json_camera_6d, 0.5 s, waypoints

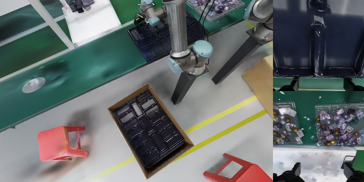R 826 -927 804, -8 -9 99, -90 44 -4, 87. L 44 -613 1222, -10 -1 100, -88 46 -8, 88. Camera 918, -11 -37 -92
{"right": {"position": [0.826, -0.927, 0.804], "rotation": [0.433, 0.894, 0.114, -0.898, 0.439, -0.037], "gripper": 0.087}, "left": {"position": [0.044, -0.613, 1.222], "rotation": [0.459, 0.887, 0.054, -0.883, 0.462, -0.080], "gripper": 0.088}}

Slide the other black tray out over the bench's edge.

{"right": {"position": [0.826, -0.927, 0.804], "rotation": [0.433, 0.894, 0.114, -0.898, 0.439, -0.037], "gripper": 0.087}, "left": {"position": [0.048, -0.596, 1.213], "rotation": [0.486, 0.872, 0.053, -0.867, 0.489, -0.092], "gripper": 0.088}}
